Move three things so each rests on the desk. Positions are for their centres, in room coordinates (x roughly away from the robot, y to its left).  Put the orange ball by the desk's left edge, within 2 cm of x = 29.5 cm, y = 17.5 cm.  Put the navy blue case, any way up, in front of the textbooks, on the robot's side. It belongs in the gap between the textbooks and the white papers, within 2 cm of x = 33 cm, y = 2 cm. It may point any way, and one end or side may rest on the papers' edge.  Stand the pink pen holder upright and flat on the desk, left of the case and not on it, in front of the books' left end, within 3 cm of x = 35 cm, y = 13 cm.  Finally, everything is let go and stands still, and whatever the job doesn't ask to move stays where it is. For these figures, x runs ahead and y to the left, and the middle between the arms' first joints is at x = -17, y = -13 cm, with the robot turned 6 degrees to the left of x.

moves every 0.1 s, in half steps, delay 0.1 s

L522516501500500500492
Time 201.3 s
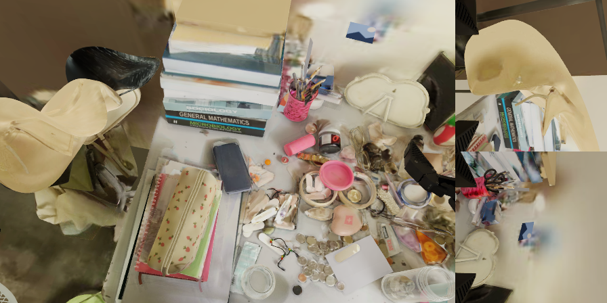C563 R597626326485527595599502516108e576654204 L394628293542527587590503456108e420648184

L544532503499500498492
L572552504499500496480
L587562504499500498483e527438394
L597568503499502496475
L600584495492504496482
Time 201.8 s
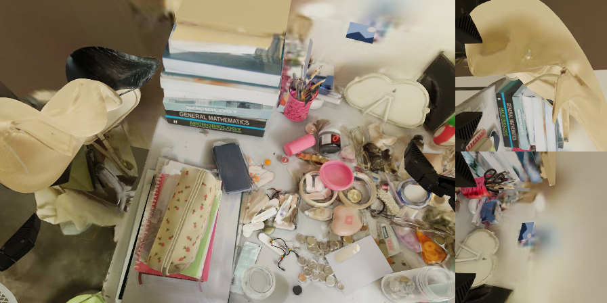C563 R597626326485527595599502516108e576654204 L407638295540525588591504458088e428644174

L604572511494500496477e496444444
L603564524494498496484e499470473
L597544550495496498480
L588526572493492498486
L580504590494490500485e454540555
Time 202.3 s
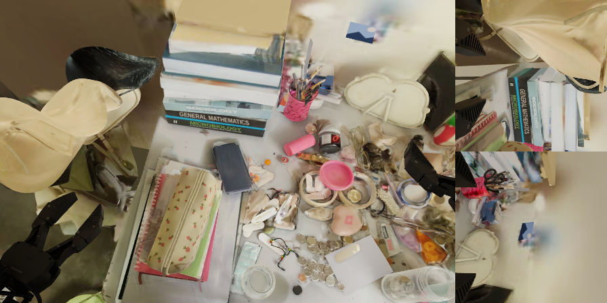C563 R597626326485527595599502516108e576654204 L429654303536530588593501462058e427635165

L573494599494488502490e439546578
L572494597492490503488
L574490596494490500491
L578488595492494503489
L584492590490500502493e490550653
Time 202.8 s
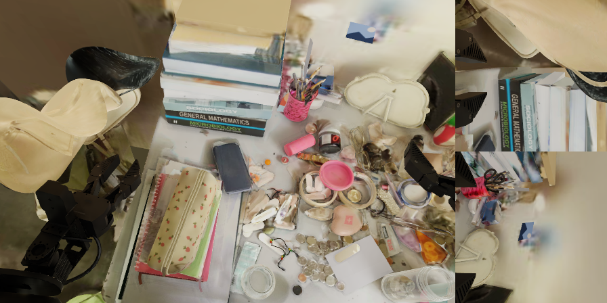C563 R597626326485527595599502516108e576654204 L445656327523539589597500475040e420649188

L594494581488510502493e490534657
L598502570485516506500
L605504559483522506500
L610504549481530507500
L606504544480532509500
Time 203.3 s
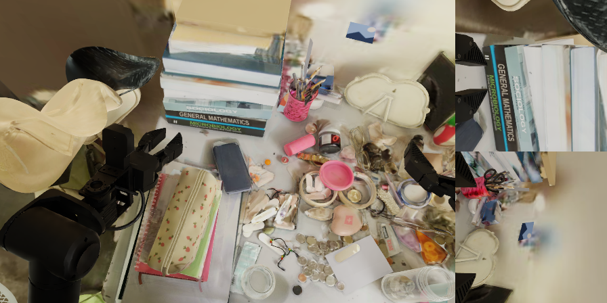C563 R597626326485527595599502516108e576654204 L469658344531553579593499463033e422655225

L606506544481532511500
L606508534483532513500
L602514522481530513500
L597524503482530515500e512444598
L593526492482530515500e509440588
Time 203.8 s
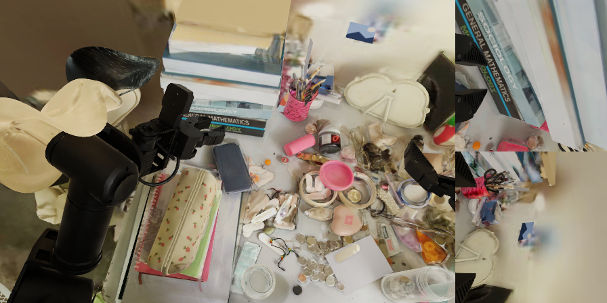C563 R597626326485527595599502516108e576654204 L495662350544569557579499439033e427646256

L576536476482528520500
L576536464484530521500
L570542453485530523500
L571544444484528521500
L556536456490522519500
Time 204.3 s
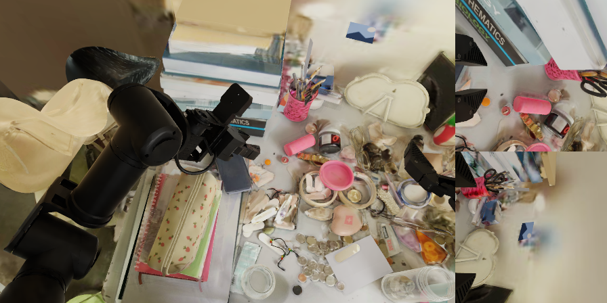C563 R597626326485527595599502516108e576654204 L516671341544584533560499420033e430633274

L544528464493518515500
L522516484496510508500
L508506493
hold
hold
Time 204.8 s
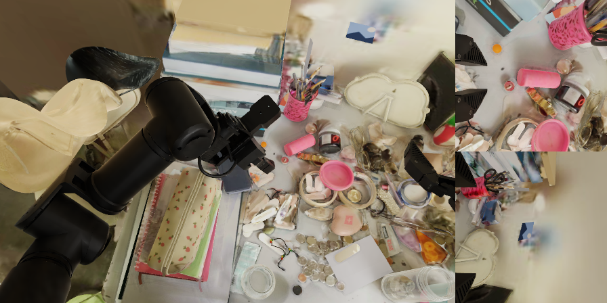C563 R597626326485527595599502516108e576654204 L524676335540588524552500414033e436627279

hold
L497502514501492497500
L495504527504486494500
L497508544507478489495
L495510555509472488495e494520483
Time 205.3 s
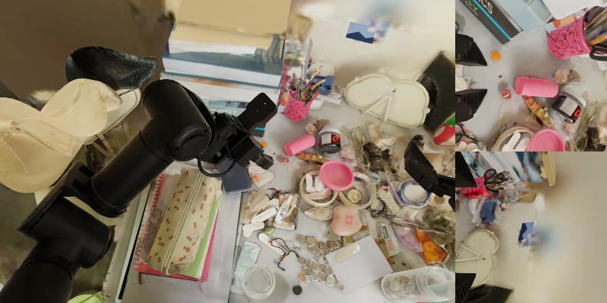C563 R597626326485527595599502516108e576654204 L523677339541586530558501418032e436629277

L502524551505476490494e493510492
L503536550504482494500
L509540531503490497500
L515534512
L512524504e502488510
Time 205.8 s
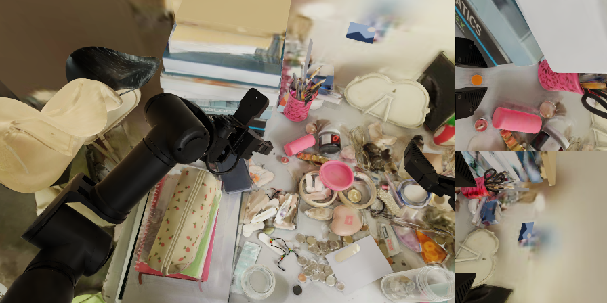C563 R597626326485527595599502516108e576654204 L524682351541582541570500429026e436632275

L510516503e498484511
L498506507501500504494
L496506500499500503494
L497506497499500503488
L499506496498500501488
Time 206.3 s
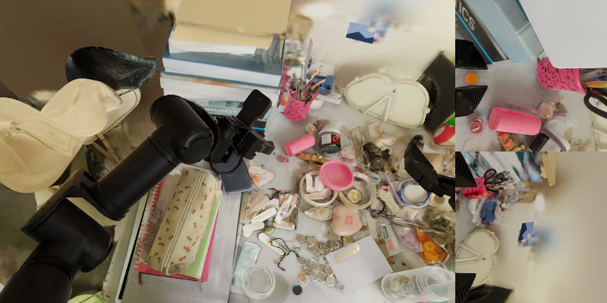C563 R597626326485527595599502516108e576654204 L526684352541582541570500429021e436630277

L500506496498500501489
L500506496498500501491
L500506496498502501492
L500506494498502501495
L499506496498500501495
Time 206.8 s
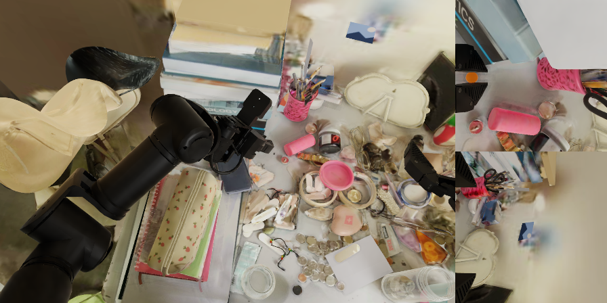C563 R597626326485527595599502516108e576654204 L526684352541582540570500428014e436630277

L499506496498500501504
L499506496
L499506496
L499506496
L499506496
L499506496
L499506496
L499506496
L499506496
L499506496
L499506496
L499506496
L499506496
L490486491
L483466483
R474508503491498499500 L454452491501490502500
R444516505482498496500e533490526 L430446502501480502500
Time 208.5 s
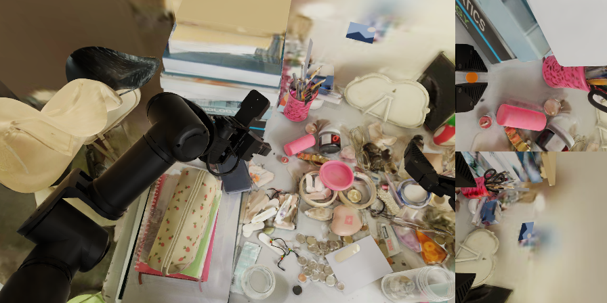C563 R597627326485528595599502515108e577654205 L523682349539583539570500429014e434631276

R412514511476494492500e542486561 L412462509498470501500e467516480
R393520511476490492500 L405472514497464499500e466516478
R429500511483494495500 L437486515500478500500
R428504507477494496494e623434555 L448494510498480501500
R465508504479502495494e621434541 L469494507498484501500
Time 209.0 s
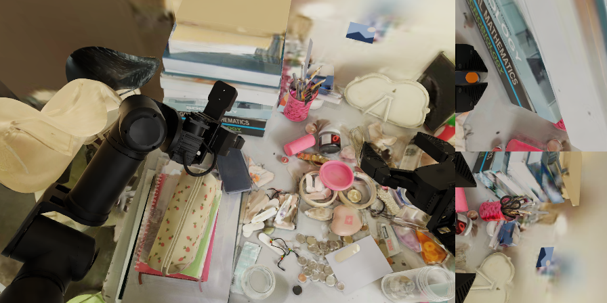C563 R577632328482544588598501520108e585650216 L503676350528585545585500447014e428634272

R428514501468498493495e615420581 L453498511497478499500e472500493
R397518497459498492494e620396607 L438498512498470501500e460500489
R368526495447496490500e621370632 L416508516498464505500
R356538491438496487495e603354654 L431508510496464501500
R361560487427498482500e568350669 L426506514496462500500
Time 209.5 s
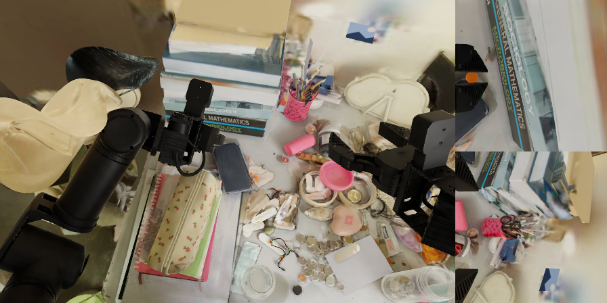C563 R560633333479553582597501525100e598640228 L489677352515587547595501469014e423636268

R375584484423502477500e522364669 L426506512496464500500e472506482
R390590491430504472500e476388656 L421506512496464500500e468504482
R396584502445500473500e442420628 L413504500503466501500
R395566511465496481500e425450598 L409502489508466499500
R400558513477498489500 L404502476513472500500
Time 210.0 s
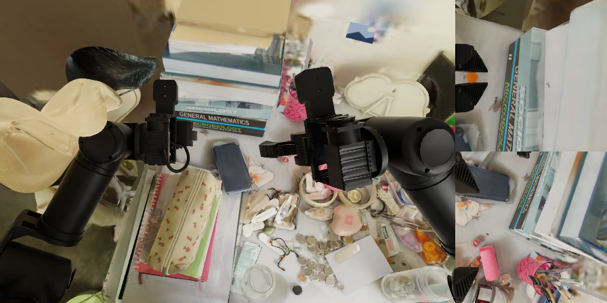C563 R530648333486586549597501525097e596619258 L468679354499588548600501500014e417639261

R407560513478498493500 L408498465517478500500
R409564512479498495500e422472550 L431510468513482500500e444510429
R409564512481500494500e422464548 L453524470506486500500e461504446
R433550514486500492500 L478522480503494501500
R446540509489500493500 L494518489
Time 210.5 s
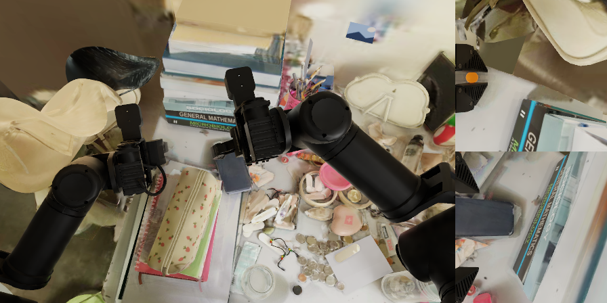C563 R506664335490594532597501526097e577613271 L450683346490583554599501517014e405643245

R472520506494500496500
R490506502e495484508
Re508486505
R503498503
hold
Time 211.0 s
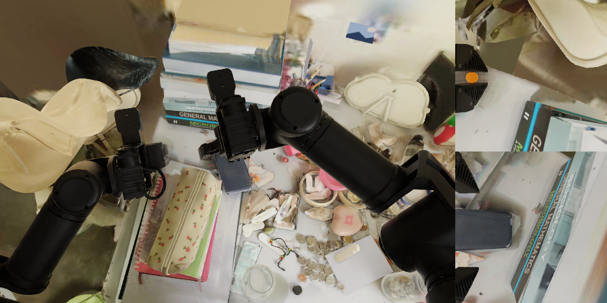C563 R501668337493596528597500526097e570610274 L450684346490583555599500517014e405644244

hold
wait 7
R500518500 L497502499500498500514
R499536503 L497502499500498500512
R501558504500500500495 L497502499500498500509
R501568504498500501495e500502500
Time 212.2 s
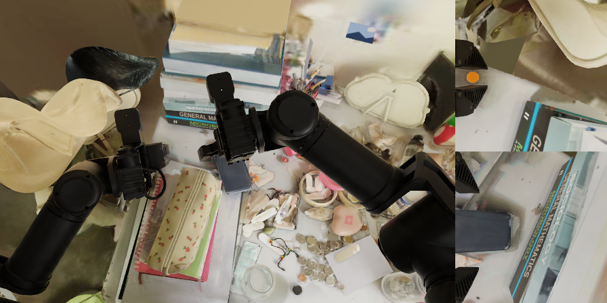C563 R501672337492595529596500526097e570611274 L450684346490583555598500518023e404644244

R503562501e501498502 L496480495
R511548507 L495456493
R508532505 L496432484513510501500
R504526500 L495422474525518504500e439472461
R502516499499500498492 L492432456529522502500e426468433
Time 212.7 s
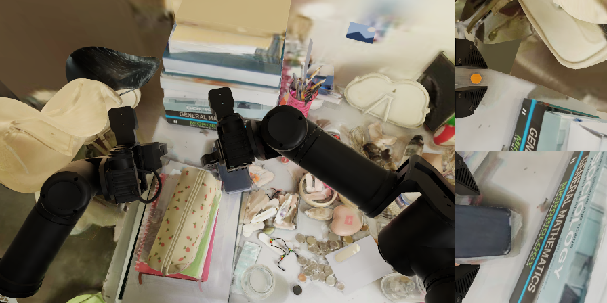C563 R501684338491596528596501527092e569612273 L450676343492581559599500513025e401642241

R502508499499500498492 L495438451530524502500
R502502499500500500484 L489446442530522502500
R504502500502500499484 L489452436530520500500
R504502500502500499484 L486462428529520498500
R502504499499500498484e504488505 L483470423531518497500
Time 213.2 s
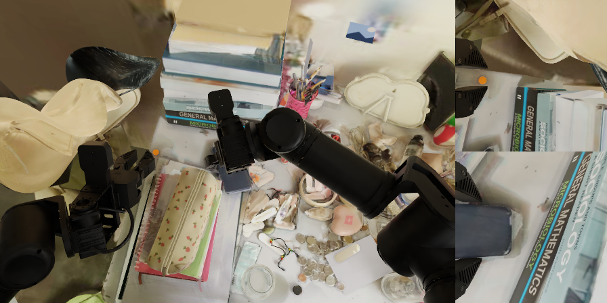C563 R500685338492596528596500527075e569612273 L448662330506561579600500493025e385632218

R502504499499502498484e505486507 L482482434523514498500
R504504499500500500492 L486490443516510496500
R504504499500500500492 L490490474510504498500
R504504499499500498492 L496498489
R504504499 L501490502
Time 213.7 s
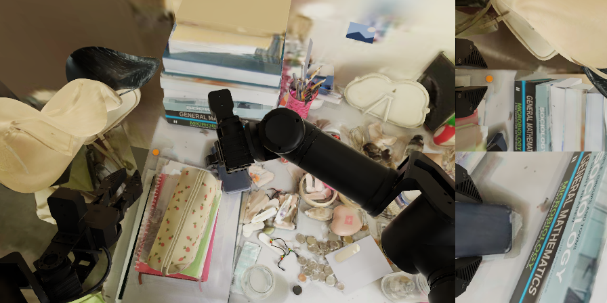C563 R500685338492595529596500526073e570611274 L445659318515548586599500483025e382622192

R504504499 L501488504
R504504499 L501490504
R504504499 L501490504
R504502499 L501490504
R504502499 L501490504
R504502499 L501490504
R504502499 L501490502
R502502499 L501492502
L501496502
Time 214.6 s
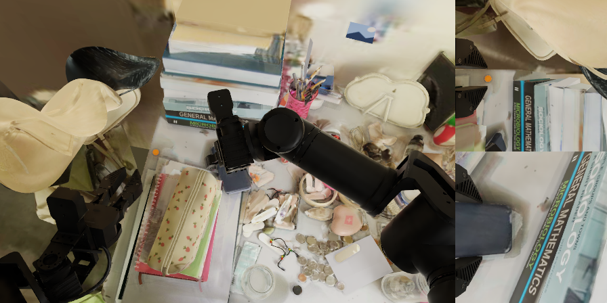C563 R500685338492596528596500526073e570610274 L445659318515548587599500483025e382622192

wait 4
R503482501503494501490
R503460503505486502490
R493458511508476504490
R483464517508468505490
R480480516508466504490
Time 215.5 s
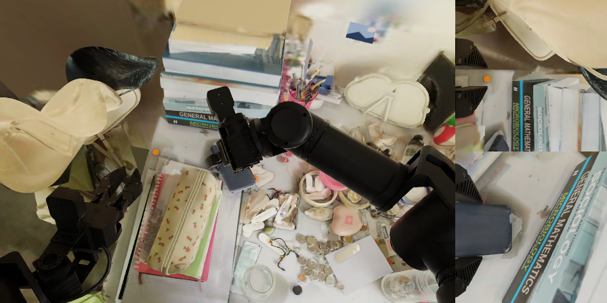C563 R500681338487595529592501539073e572607275 L445658318515547587599500483025e382622192

R481488518508466504490
R476492517508464504490
R476490517508464504490
R476490517508464504490
R476490515506464504490
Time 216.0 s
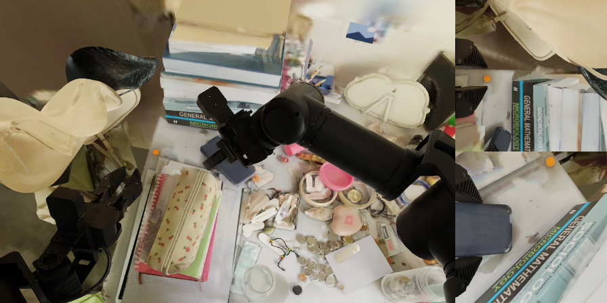C563 R495680341474593527575501567073e572601277 L445658318515547587599500483025e382622192

R475490513506464504490
R476490515508464504490
R476494515506464504490
R476496515506464504490
R482514515505472502490
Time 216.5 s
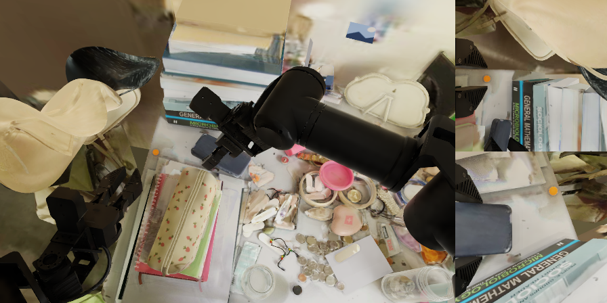C563 R489681343463591520549501587073e571595279 L445658318515547587599500483025e382622192

R485532512503478501490
R489532506500488500490
R492524503
R492508501e499516496
R493502498e501514497
